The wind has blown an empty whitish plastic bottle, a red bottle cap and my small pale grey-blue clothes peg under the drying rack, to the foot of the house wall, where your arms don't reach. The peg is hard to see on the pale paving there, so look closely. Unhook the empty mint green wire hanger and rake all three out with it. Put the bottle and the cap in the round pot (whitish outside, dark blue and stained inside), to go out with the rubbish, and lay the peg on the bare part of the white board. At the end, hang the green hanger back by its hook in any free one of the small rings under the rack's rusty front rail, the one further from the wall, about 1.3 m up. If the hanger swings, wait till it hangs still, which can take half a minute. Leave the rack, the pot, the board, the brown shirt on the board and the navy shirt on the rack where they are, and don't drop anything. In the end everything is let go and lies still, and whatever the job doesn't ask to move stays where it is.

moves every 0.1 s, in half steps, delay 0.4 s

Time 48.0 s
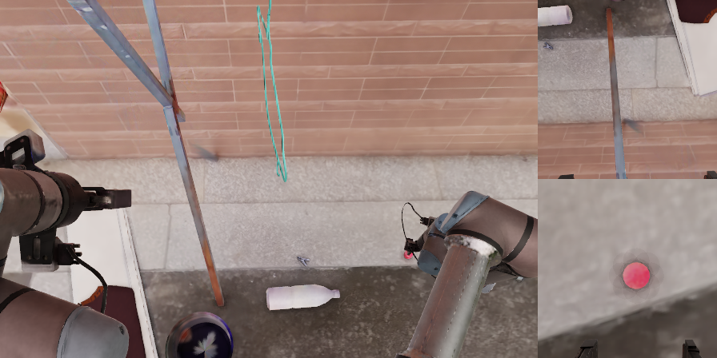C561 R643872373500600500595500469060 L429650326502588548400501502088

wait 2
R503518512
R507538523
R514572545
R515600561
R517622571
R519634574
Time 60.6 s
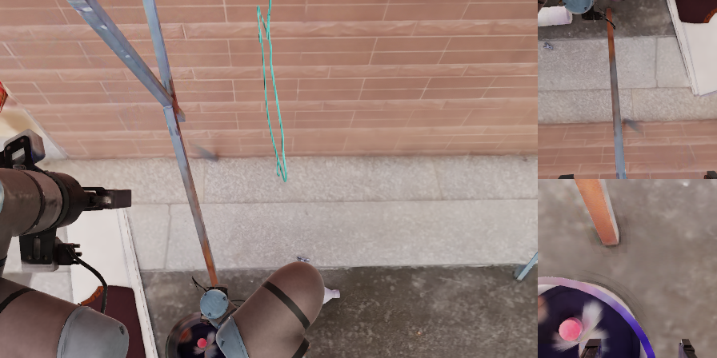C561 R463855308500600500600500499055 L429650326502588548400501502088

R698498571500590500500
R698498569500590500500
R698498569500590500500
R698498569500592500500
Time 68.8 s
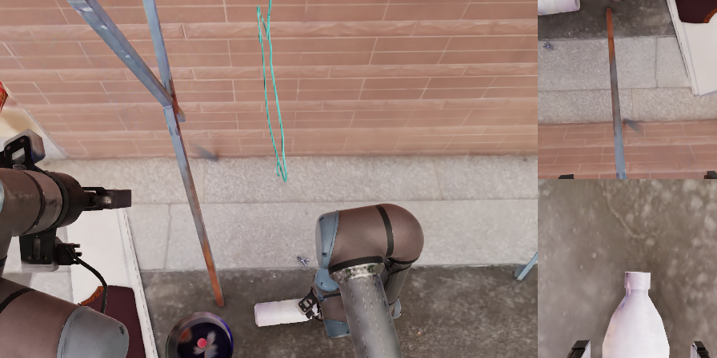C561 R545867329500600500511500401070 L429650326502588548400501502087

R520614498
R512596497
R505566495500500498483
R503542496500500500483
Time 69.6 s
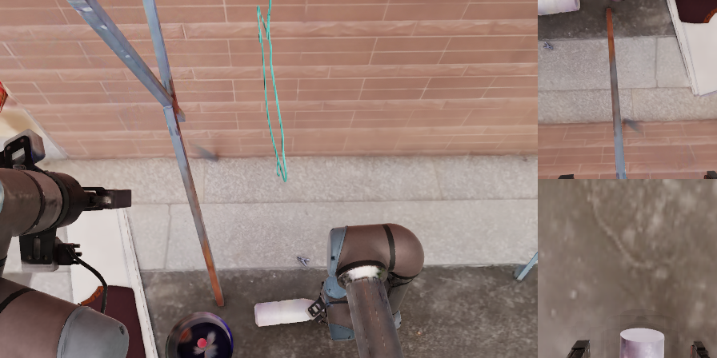C561 R554895330500600500511500401070 L429650326502588548400501502087

R502500498500500500460
R502500498500500500460
R502500498498500500460
hold
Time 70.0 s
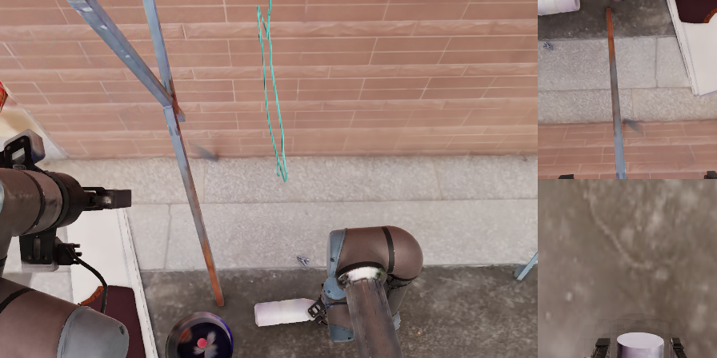C561 R554897330500600500511500401043 L429650326502588548400501502087

R500474498
R500446500
R498404502
R499370506
R495348505502498500490
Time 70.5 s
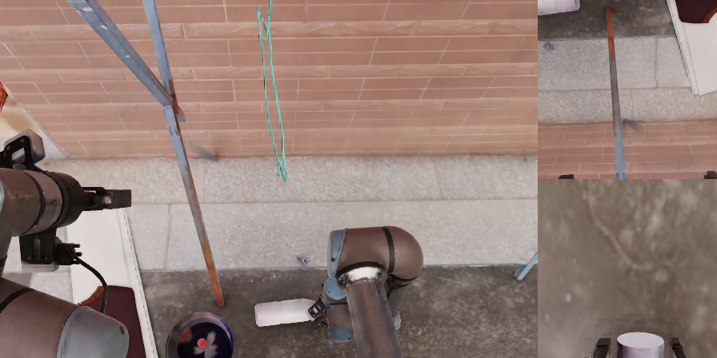C561 R555897330500600500511500401042 L429650326502588548400501502087

R489334505504496498490
R464328504508488497490
R440324503511478495490
R404328504517464490490
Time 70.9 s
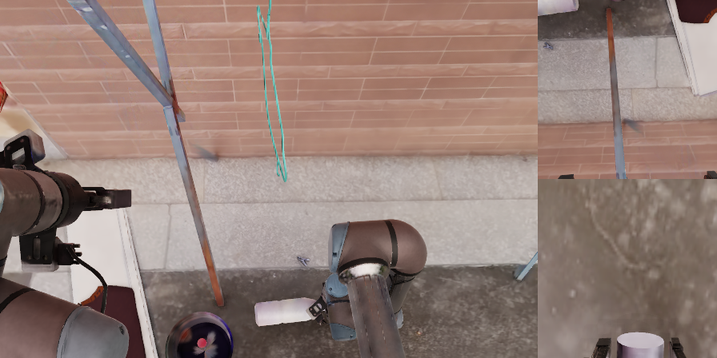C561 R555888329500600499511499401042 L429650326502588548400501502087

R373332503523450487490
R349338504526442485490
R333342504528436484490
R323348503530432484490
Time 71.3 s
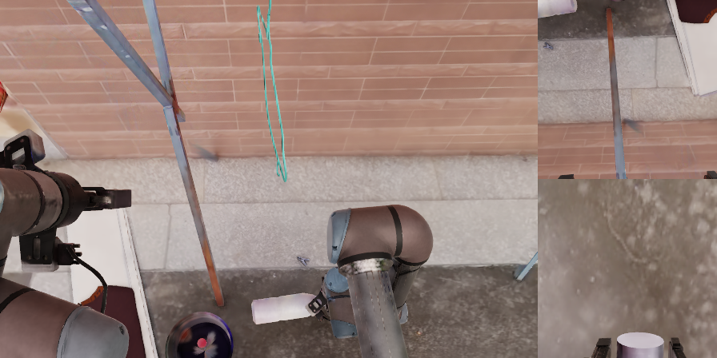C561 R551868329501600501516501401042 L429650326502588548400501502087

R315354502530430484490
R307364501532426482490
R299374500532424482490
R292390499534420482490
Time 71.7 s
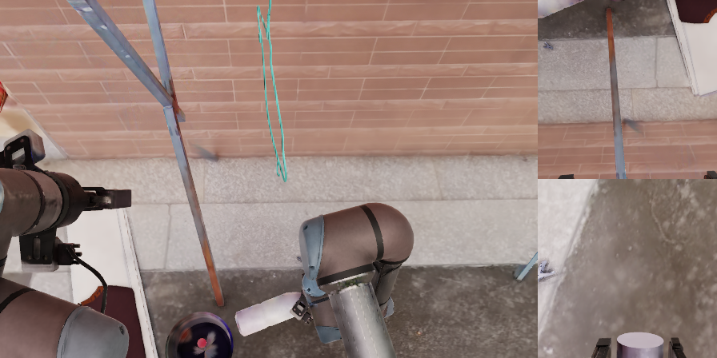C561 R535849330506599512538509408042 L429650326502588548400501502087

R287402502536420482490
R282418500536418482490
R280432501536418482490
R280442501536418482490
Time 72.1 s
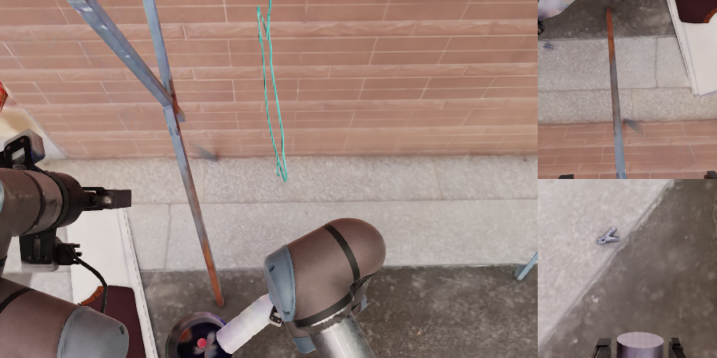C561 R513833330507596526564516425042 L429650326502588548400501502087

R278448501536418480490
R282456496536418480490
R282458496536418480490
R282458496536418480490
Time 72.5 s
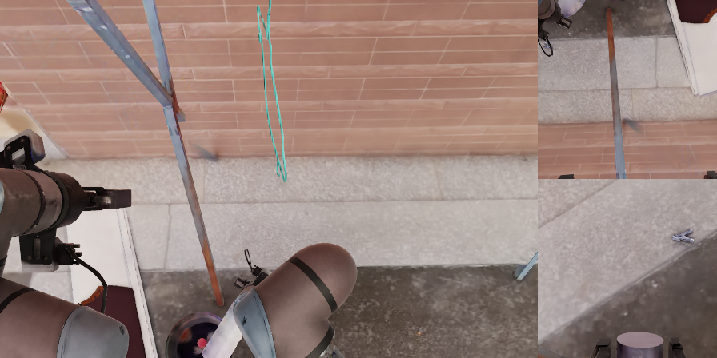C561 R488823331503591542587519454042 L429650326502588548400501502087

R280458497536418480490
R292460495534422482490
R302462496532426482490
R338468496527438487490
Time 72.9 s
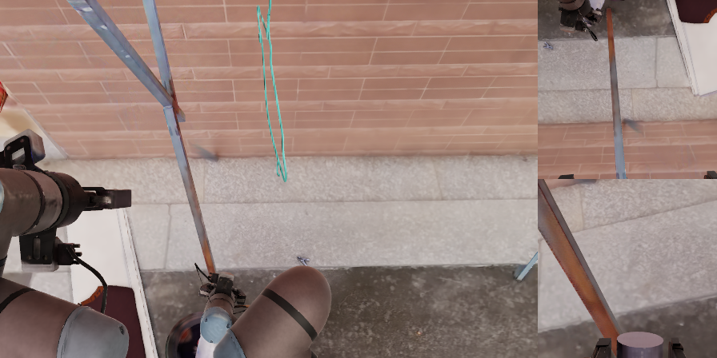C561 R462818331494584554598515488042 L429650326502588548400501502087

R369474496521450489490
R411482497513466492490
R443488497509480495490
R468492498506490497490
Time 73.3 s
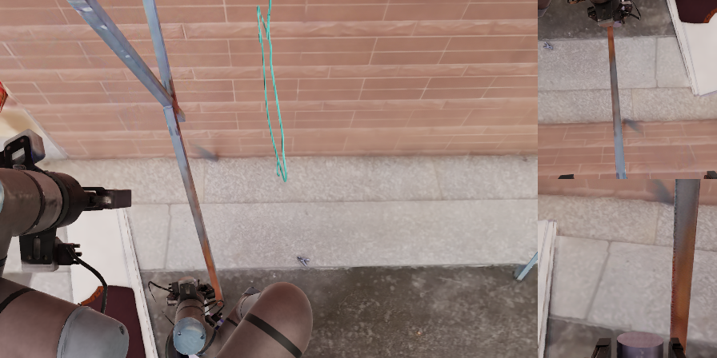C561 R437813331481577561597506523042 L429650326502588548400501502087

R483496496
R492498497
R494498497
R496498498
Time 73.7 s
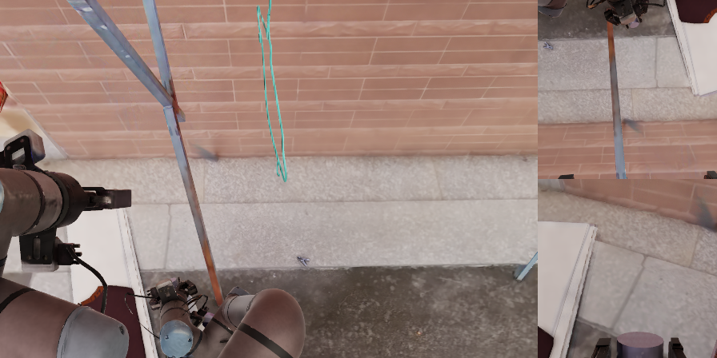C561 R425811331474574562592500538042 L429650326502588548400501502087

hold
hold
hold
hold
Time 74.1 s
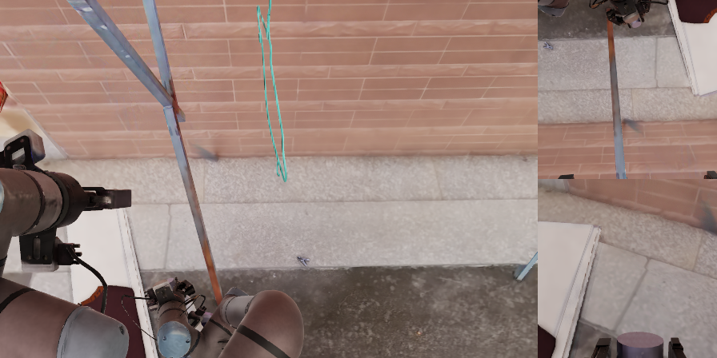C561 R423811331473573563592499540042 L429650326502588548400501502087

hold
R503522496
R505544493
R506582487
R508612481
R509638477
R511654474
R513658474
